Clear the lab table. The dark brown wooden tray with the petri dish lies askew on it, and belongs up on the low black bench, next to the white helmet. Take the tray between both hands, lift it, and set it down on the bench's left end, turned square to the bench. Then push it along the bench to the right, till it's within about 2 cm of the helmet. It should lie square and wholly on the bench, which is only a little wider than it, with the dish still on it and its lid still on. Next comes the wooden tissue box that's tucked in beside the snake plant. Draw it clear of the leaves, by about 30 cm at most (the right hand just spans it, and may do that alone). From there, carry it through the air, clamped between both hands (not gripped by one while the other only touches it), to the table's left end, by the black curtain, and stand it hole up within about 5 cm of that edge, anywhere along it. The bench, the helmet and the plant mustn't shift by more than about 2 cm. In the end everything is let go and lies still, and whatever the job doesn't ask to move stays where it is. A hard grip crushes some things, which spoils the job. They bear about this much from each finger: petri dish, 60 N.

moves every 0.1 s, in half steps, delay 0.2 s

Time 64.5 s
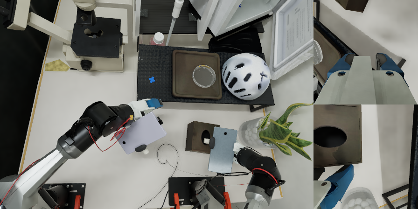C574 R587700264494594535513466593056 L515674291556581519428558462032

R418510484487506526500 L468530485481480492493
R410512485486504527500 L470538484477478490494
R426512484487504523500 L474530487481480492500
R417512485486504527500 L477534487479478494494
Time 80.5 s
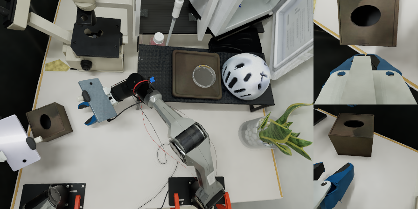C574 R447702288424558471457488590056 L397693271508589544538539416000

R513492513505502507500 L509470507508500503500
R511492509503502505500 L509472507508498503500
R509492507503502505500 L508472509508498503500
R509492507503502505500 L508472509508498503500
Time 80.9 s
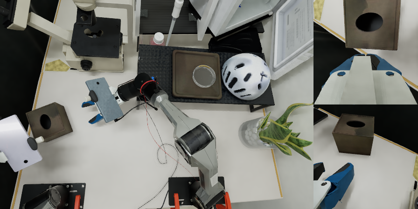C574 R450701289422556473458483589056 L399689271506588547537541417000

R509492507503502505500 L508472509508500503500
R505494507 L504476508506500502500
R502496504 L501480508
L501484506
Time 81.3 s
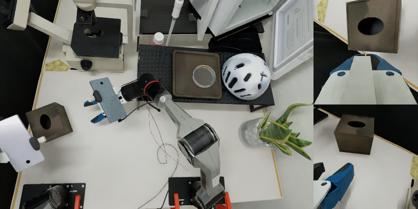C574 R452700290420555475459481589056 L400687272505587548537543418000

L502486504
R498500503 L500488503
R498500503 L500488503
L500490503
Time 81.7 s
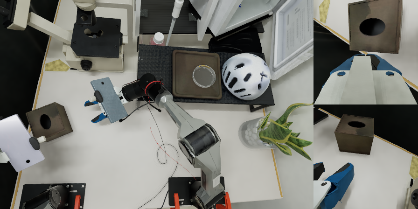C574 R452699290420554475459481589056 L400687272505587549537544418000

L500492503
L502496501
hold
hold
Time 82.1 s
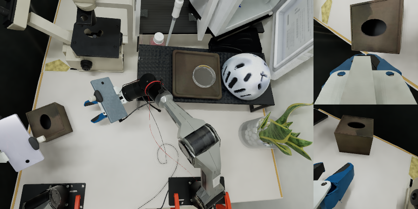C574 R452699290420554475459480589056 L400685273505587550537545418000

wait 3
L500500500500500500540
L500500500500500500540
L500500500500500500540
L500500500500500500526
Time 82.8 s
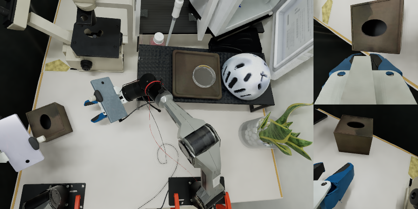C574 R452699290420554475459480589056 L400685273505587550537545419031

L500500500500500500512
hold
hold
hold
